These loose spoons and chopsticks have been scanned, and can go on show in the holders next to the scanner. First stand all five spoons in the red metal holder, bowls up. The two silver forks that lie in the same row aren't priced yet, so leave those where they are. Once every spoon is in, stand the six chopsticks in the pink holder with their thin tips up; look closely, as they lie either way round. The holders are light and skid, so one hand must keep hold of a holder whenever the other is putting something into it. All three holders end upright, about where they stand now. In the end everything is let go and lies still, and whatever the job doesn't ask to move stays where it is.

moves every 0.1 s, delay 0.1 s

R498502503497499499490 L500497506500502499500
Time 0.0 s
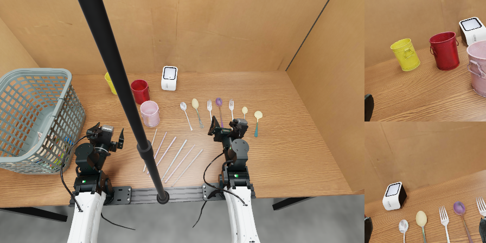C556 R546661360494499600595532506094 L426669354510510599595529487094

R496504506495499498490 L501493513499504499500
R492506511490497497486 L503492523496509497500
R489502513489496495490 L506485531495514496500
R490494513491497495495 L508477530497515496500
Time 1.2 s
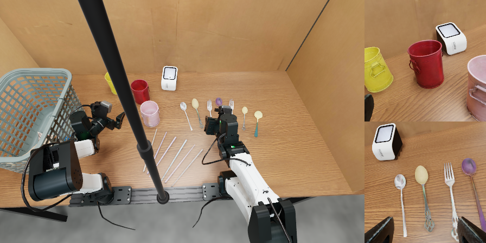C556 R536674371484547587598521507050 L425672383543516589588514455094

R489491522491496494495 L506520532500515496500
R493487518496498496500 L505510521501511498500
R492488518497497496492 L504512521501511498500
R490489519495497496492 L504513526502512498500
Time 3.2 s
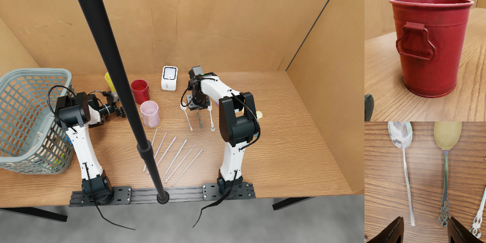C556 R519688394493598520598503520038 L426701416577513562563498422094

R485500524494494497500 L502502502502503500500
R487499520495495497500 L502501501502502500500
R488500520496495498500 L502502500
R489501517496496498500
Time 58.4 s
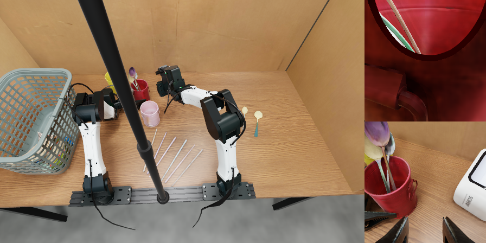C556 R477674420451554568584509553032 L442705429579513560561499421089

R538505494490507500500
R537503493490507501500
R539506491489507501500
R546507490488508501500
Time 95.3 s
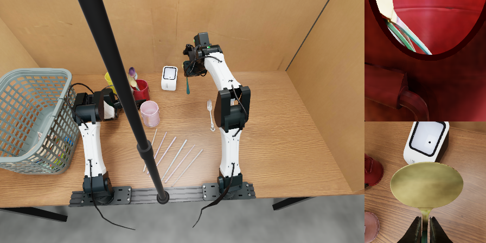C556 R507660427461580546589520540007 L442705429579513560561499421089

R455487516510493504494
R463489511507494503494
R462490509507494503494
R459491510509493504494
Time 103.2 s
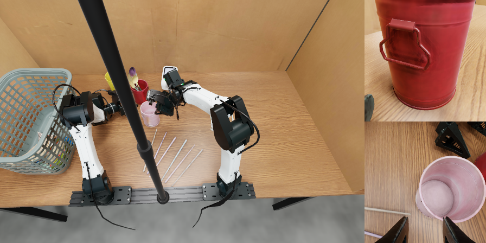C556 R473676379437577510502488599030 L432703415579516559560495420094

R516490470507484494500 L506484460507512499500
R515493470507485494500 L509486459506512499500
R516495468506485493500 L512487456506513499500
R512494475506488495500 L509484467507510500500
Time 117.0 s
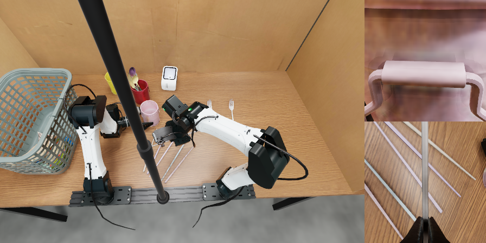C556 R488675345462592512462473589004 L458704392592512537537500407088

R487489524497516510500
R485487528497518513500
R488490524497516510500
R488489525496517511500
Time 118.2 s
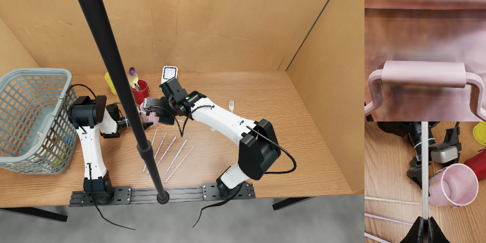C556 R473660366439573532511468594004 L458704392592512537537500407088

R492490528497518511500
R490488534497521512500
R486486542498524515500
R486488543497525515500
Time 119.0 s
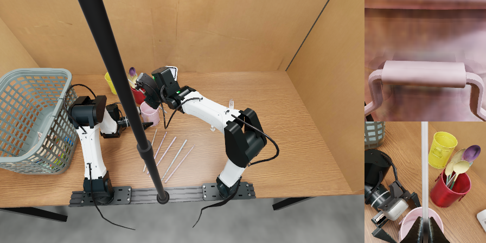C556 R461650386434552555551478583004 L458704392592512537537500407088

R485495540497526517500
R486495541497526518500
R489500537497525517500
R491505533498523515500
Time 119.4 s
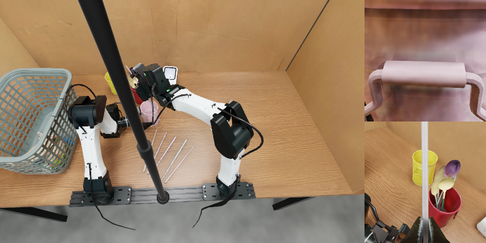C556 R454647398439541567570489570004 L458704392592512537537500407088

R498521520498519511500
R504534509498515508500
R511548498497511504500
R514563492494508499500
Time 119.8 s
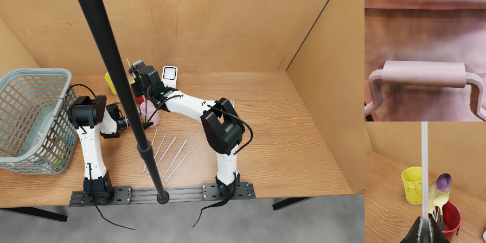C556 R451648403443531576580498560004 L458704392592512537537500407088

R514560490494506498500
R512551491496505498500
R511546492496505498500
R510543493496505498500
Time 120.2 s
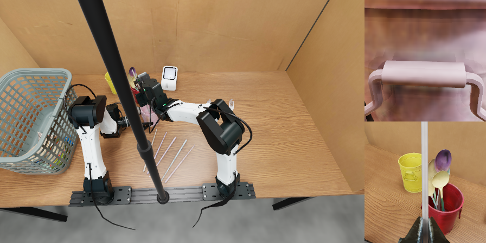C556 R454660400445532577581499558004 L458704392592512537537500407088

R509540494496504498500
R509536495496504498500
R509532495496504498500
R508531495496504498500
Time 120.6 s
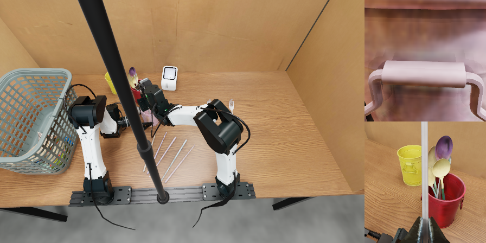C556 R455666398445532577581500558004 L458704392592512537537500407088

R508530496496504498500
R508531495496504498500
R508531495496504498500
R508529496496504498500
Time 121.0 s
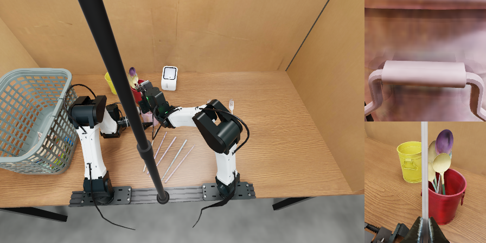C556 R455668398445532577581500558004 L458704392592512537537500407088

R508526497496504498500
R508523497497505498500
R507522498497505498500
R507522498497504498500
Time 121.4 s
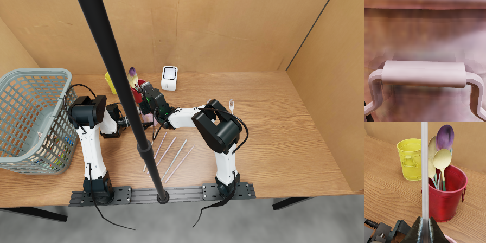C556 R455670397445532577581500558004 L458704392592512537537500407088

R507522498497504498500
R507518498497504498500
R504509499498503499500
R502502500
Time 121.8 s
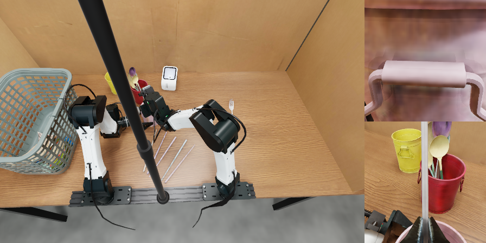C556 R457675397448536578583499556004 L458704392592512537537500407088

hold
hold
hold
hold
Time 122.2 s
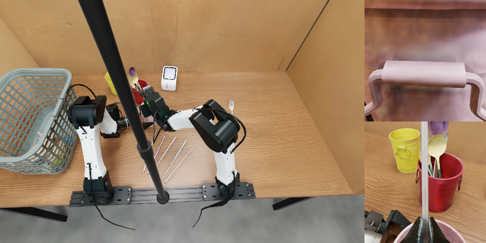C556 R457675397449536578584500554004 L458704392592512537537500407088

R500501499500499500516
R500501499500499500516
R500500500500499500509
R499498500
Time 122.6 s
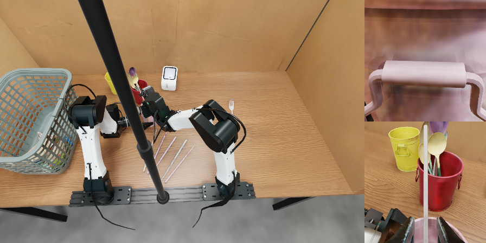C556 R458675396449536578584500554019 L458704392592512537537500407088

R499498500
R499498500
R502493495499499500500
R506489489498499499500
R514482478495502498500
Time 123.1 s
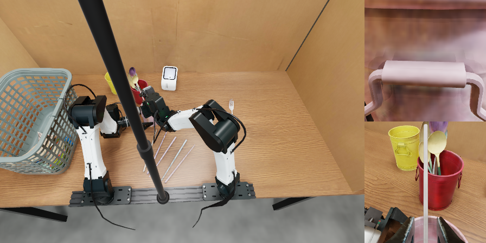C556 R459678395450540577584499555019 L458704392592512537537500407088

R518470471494504500500
R513466478497504503500
R517475480495510505505
R523493477490515503505
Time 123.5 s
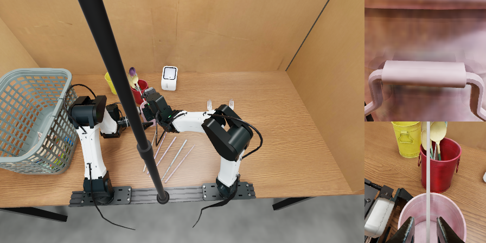C556 R463672387453547574585501553022 L458704392592512537537500407088

R527500473487519503505
R528497475487522505500
R529496477488524506500
R529496478488526507500
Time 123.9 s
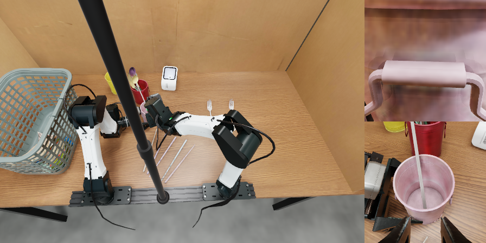C556 R471676377466562571591504540026 L458704392592512537537500407088

R527496478488526507500
R526494479489526508500
R522490480491526509505
R519486481492526510505
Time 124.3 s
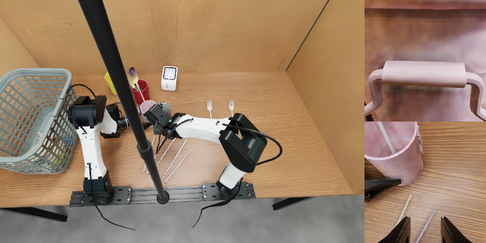C556 R482683367485577562598505517028 L458704392592512537537500407088

R517486482492526510500
R516486483492526510500
R516488482491526510500
R514490480490525510500
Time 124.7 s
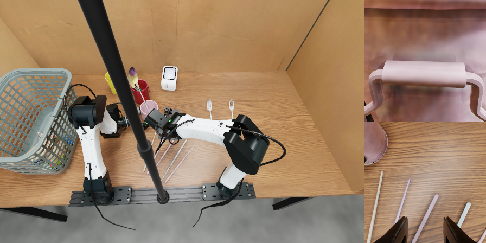C556 R492686357501586551600504492031 L458704392592512537537500407088

R513492478490524510500
R512493478489524510500
R511495478489523510500
R510496480490521509500
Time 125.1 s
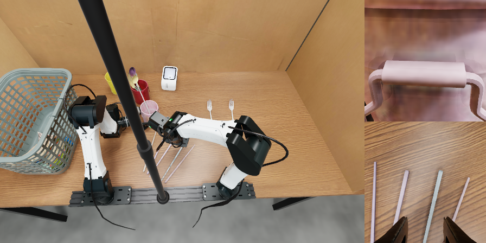C556 R499687348511592537595501469031 L458704392592512537537500407088

R508495485492517508500
R509496487493515506500
R510498489494514505500
R510499490494512504500
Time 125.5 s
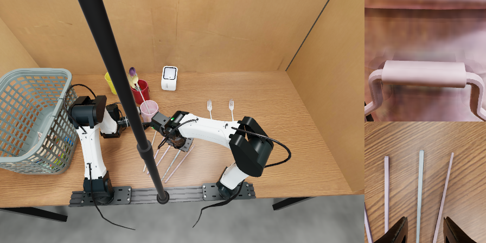C556 R502688343511596525589501454031 L458704392592512537537500407088

R511500491495510503500
R510499491496509502500
R509498493497507502500
R508498494497507501500
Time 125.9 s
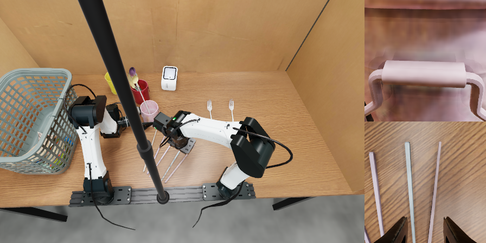C556 R504689340512598519585500447031 L458704392592512537537500407088

R509499494497507501500
R510499494496507501500
R509499495497506501500
R507497498499504501500
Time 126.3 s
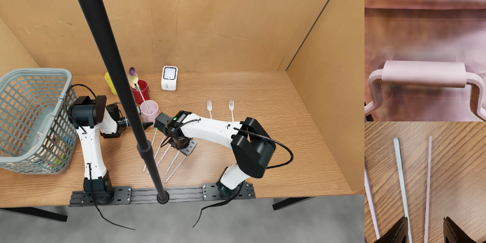C556 R506690338512598514582498443031 L458704392592512537537500407088

R505497499500503501500
R505496500
R505496500
R505496500
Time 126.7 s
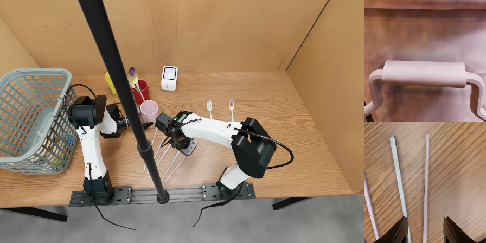C556 R506690337512598513582498442031 L458704392592512537537500407088

R504497500
R503499500
hold
hold
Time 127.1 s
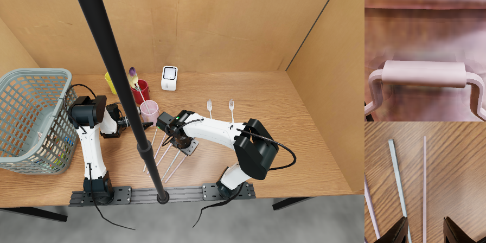C556 R507689337512598513581498441031 L458704392592512537537500407088

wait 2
R499508499498500502500
R498517498496500503500
R497529496492500506500
R495535495491499507500
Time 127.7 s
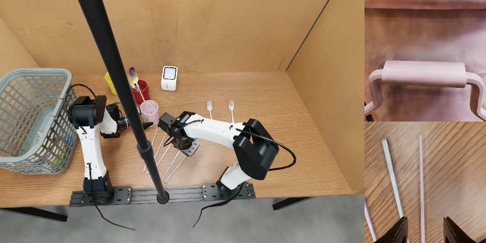C556 R507693337509599511579500438031 L458704392592512537537499407088

R496537493489497505500
R496527492491496503500
R496522494493496503500
R496519496496497502500
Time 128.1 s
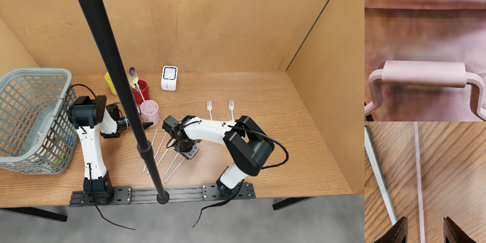C556 R507702336505600503578498438031 L458704392592512537537499407088

R498520497496497501500
R498518497496497501500
R498515498497497501500
R498513498497497501500
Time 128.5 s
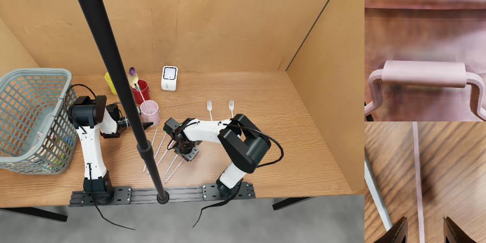C556 R507706335502600501579499438031 L458704392592512537537499407088

R498510499498497500500
R499510499498497500500
R499511499
R499513499
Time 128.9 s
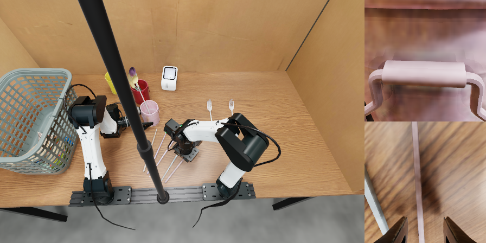C556 R507709335502600500579499439031 L458704392592512537537499407088

R499511499
R499507499
R499505499
R499505500
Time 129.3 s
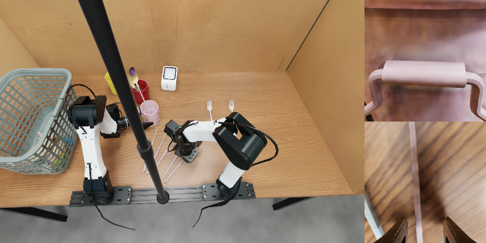C556 R507711335502600500579498439031 L458704392592512537537499407088

R499505499
R498504500
R499503499
R499502499
R499502499
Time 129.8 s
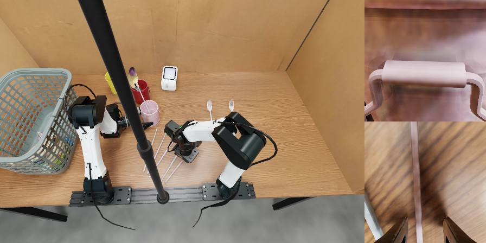C556 R507711335502600499580498440031 L458704392592512537537499407088

R499502499
R499502499
R499502499
R499502499
R499502499
R499502499
R499502499
R499502499499499499469
R499502499499500500469
R500502499499500499492
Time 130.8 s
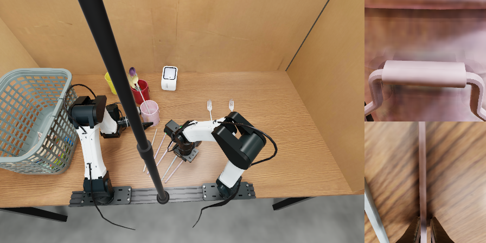C556 R506711335501600500580499440004 L458704392592512537537499407088

R500502499
R500502498
R500502499
R500497499
R500491499
R499478499
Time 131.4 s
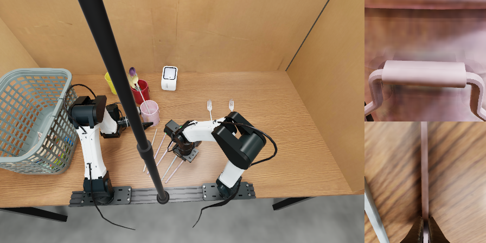C556 R507711335502600499580498440004 L458704392592512537537499407088

R495465504
R488447511505500505497
R485435514507500507497
R486451513507500507497
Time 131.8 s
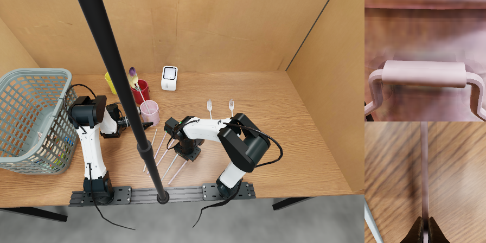C556 R510702332508600494580490440004 L458704392592512537537499407088

R487472511506500506497
R491486507504500504497
R493489506503500503497
R493489506504500503497
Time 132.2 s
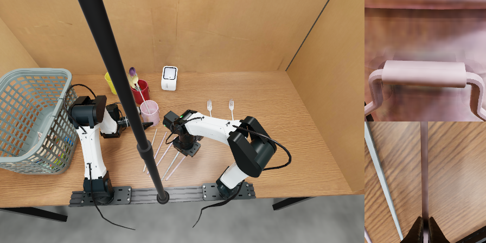C556 R508695334505600496580494440004 L458704392592512537537499407088

R492489506504500503497
R494490505503500503497
R496492504503500502497
R498495502
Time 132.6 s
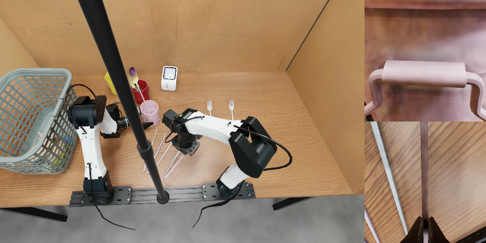C556 R506693335503600498580497440004 L458704392592512537537499407088

R499498501
hold
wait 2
R497497504502498500497
R495493509504497499497
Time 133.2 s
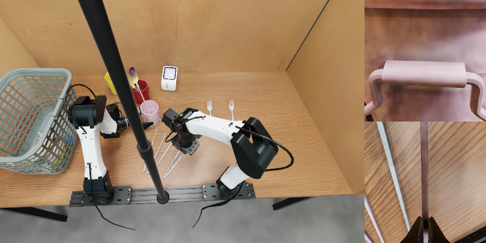C556 R506692336502600499580498440004 L458704392592512537537499407088

R488486520510493498497
R484481528514490497497
R481478535517487495497
R482478539519485493497
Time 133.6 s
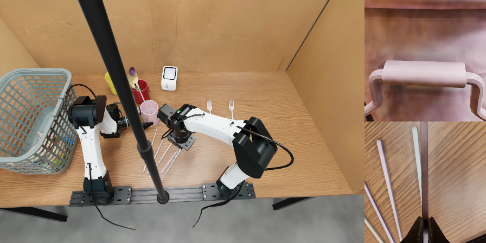C556 R500686342499599510583507445004 L458704392592512537537499407088

R481478541520484491497
R482477542520484491497
R480476544521484491497
R480476544522484491497
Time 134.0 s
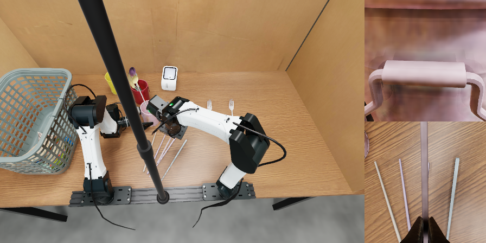C556 R492676353498595530590514460004 L458704392592512537537499407088

R479476544522484491497
R480476543521484490497
R480476543521484489497
R479476542521483489497
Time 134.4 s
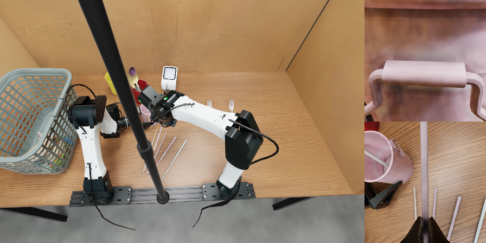C556 R483667366493586551595521478004 L458704392592512537537499407088

R479476542521483488497
R479476541521484488497
R480480540520485488497
R483485539518486488497
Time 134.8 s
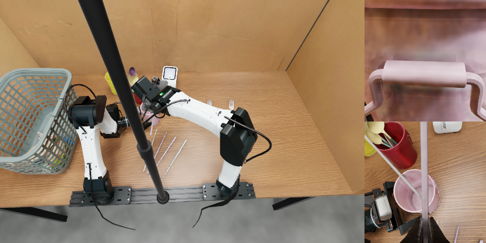C556 R471655380483569570598522502004 L458704392592512537537499407088

R489493530513489488497
R490496532513490488497
R487495537516490489497
R491499531512492490497
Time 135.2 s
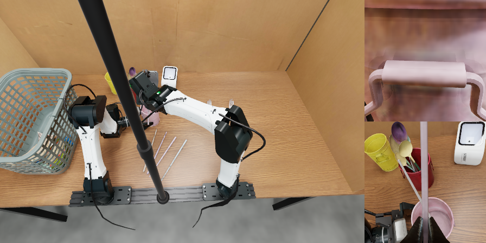C556 R465650388476558578597518516004 L458704392592512537537499407088

R491502531512491489497
R487499536515490491497
R490502530511491491497
R490511526509490489497
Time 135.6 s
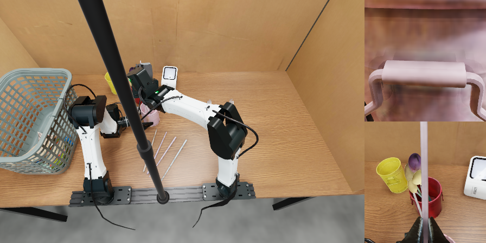C556 R459646398471544585596510528004 L458704392592512537537499407088

R485510527511489491497
R489524520510490493497
R496543509505492491497
R504562497500495490497
